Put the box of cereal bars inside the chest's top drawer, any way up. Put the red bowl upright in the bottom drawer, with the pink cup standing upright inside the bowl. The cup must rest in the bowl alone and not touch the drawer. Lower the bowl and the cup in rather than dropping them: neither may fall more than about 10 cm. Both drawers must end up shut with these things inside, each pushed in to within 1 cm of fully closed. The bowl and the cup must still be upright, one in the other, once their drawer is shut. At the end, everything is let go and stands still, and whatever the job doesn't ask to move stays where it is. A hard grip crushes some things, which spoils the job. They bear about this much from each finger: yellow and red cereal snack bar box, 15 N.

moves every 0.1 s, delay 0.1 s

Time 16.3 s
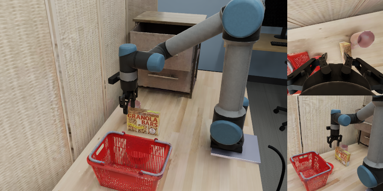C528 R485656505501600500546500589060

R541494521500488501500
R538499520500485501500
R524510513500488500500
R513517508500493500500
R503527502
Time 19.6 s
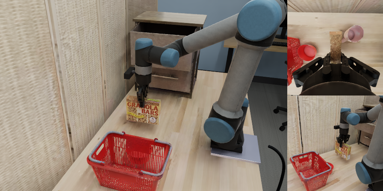C528 R500651512500600500528500596032

R500456501
R502439507
R504432513501501500500
R507428520
R508429523502501499500
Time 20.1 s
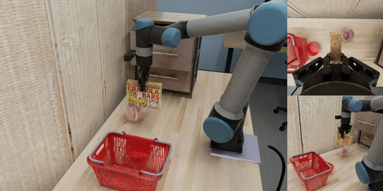C528 R501628515500600500529500596032

R509431527
R510431528503500499500
R510432529
R510432528503500500500
R511433531
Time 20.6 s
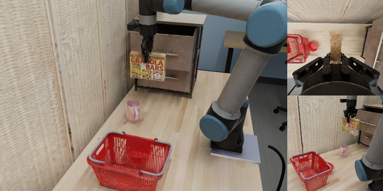C528 R506597526501600504529496596032

R513435534502501499500
R514440541
R515444545502501499500
R517450551
R518453554
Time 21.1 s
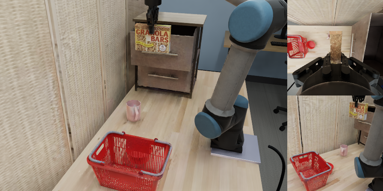C528 R512569543502600507530493595032

R519458559
R519461560
R520470564
R520477567
R520493568
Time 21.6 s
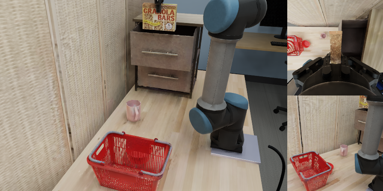C528 R521551569502600507530493595032

R519503565
R515522550
R511532538
R506550520
R503558512
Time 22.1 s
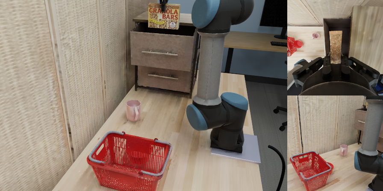C528 R528557592502600507530493595032

R502563505
R502560505
R502558504
R502558504
R502554504
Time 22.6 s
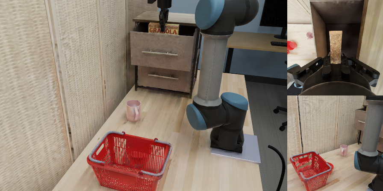C528 R529584595502600507530493595032

R502551504
R501538503
R502529502
R501519501
R502518501
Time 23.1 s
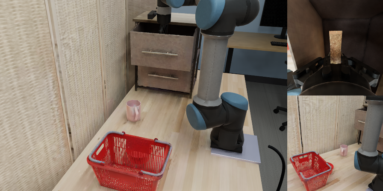C528 R529602596502600507530493595032

R501511501
R501507501
R500503501499500500514
R500503500499500500514
R500502500499500500514
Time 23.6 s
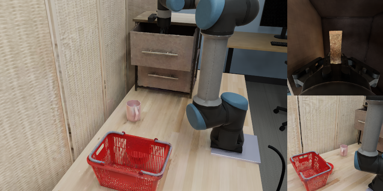C528 R530605596502600507530493595038

hold
hold
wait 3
R500493500
R500487500
R500469498
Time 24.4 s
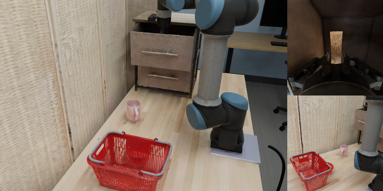C528 R530605596502600506530494595046

R499456497
R499439496
R498432495
R497440491503500499460
R495452488505500499460
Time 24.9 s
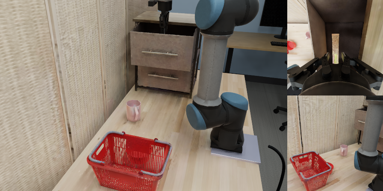C528 R530582595502600506530493595046

R491474475514500496460
R489485465520500494468
R485501451530500491482
R484507446534499490494
R485524450538499490500
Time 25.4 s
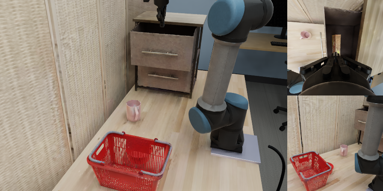C528 R525574582512594533528465589001

R488534458538500490500
R492540472533500491500
R495537480527500492499
R501528500517500495499
R504521513511500497499
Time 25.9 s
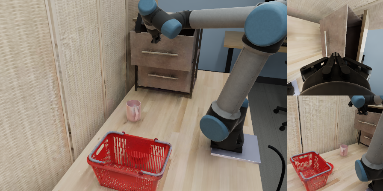C528 R521589568524563574519422560001

R508511527504500499499
R509507530
R511502536
R512500538
R515497546
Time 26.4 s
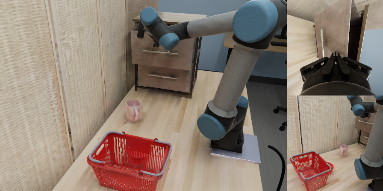C528 R524593580525557578517418555001

R516496551
R516496554
R515496551
R511497538
R508497526
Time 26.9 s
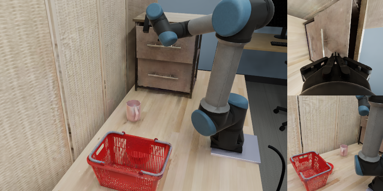C528 R531591602525558578517418555001

R504498511
R502499505
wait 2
R498500495
R497501489
R493506475
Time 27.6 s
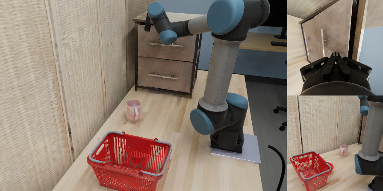C528 R532591606525558578517418555001

R490509465
R489524466502500500526
R492536474503499500526
R495555486504499499526
R497565492504499499515
